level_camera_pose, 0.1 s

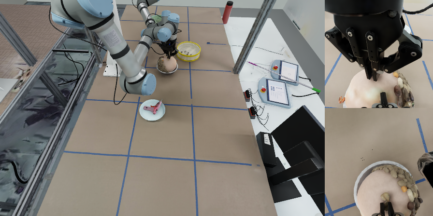R 52 836 1090, -6 100 8, -93 -9 36, 11. L 34 848 1136, 1 71 -71, -100 0 -2, 0. Camera 995, 0 82 58, 100 0 0
R513709522494600508407491536011 L509712534501571429400500498000

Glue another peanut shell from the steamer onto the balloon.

R513710522494600507407492537003
